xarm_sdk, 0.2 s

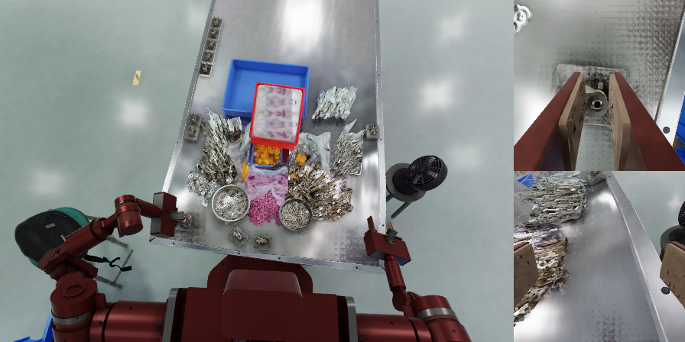R 330 -424 81, 91 -2 -41, -16 -93 -32, 74. L 308 304 70, 4 -34 -94, -100 -9 -1, 12. Camera 79 4 1167, 37 3 -93, 5 -100 -1
right.set_servo_cartesian([329.8, -424.1, 81.4, -141.6, -58.8, -43.9])
right.set_gripper_position(849)
left.set_servo_cartesian([308.1, 303.5, 70.1, -179.5, -20.2, -85.1])
left.set_gripper_position(139)

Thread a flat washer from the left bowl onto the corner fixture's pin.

right.set_servo_cartesian([330.7, -425.2, 84.1, -141.6, -58.8, -43.9])
left.set_servo_cartesian([307.7, 303.3, 69.5, -179.4, -20.2, -85.3])
left.set_gripper_position(0)
